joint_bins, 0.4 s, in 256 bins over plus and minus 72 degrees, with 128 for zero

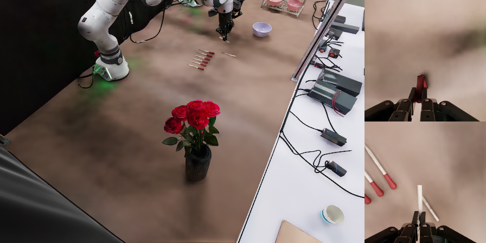R joints 15 44 42 -93 -46 127 -78, 482 0 113, 18 2 -98, 43 90 9, 5. L joints 17 23 -52 -124 13 129 56, 418 223 113, -21 -2 -98, -96 17 20, 12. Camera 847 -1140 869, -29 48 -83, 86 51 0

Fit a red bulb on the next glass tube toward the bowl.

139 117 118 115 115 137 180 0 125 138 129 140 122 114 125 0
